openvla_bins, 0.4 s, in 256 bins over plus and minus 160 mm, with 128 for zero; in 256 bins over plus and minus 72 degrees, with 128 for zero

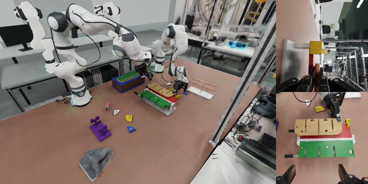R 62 -104 949, 32 55 77, 69 42 -59, 84. L 323 10 1152, -48 54 -69, -2 -79 -61, 9. Camera 775, 0 -82 -58

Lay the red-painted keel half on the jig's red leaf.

128 128 128 128 128 128 255 128 134 131 128 128 129 0
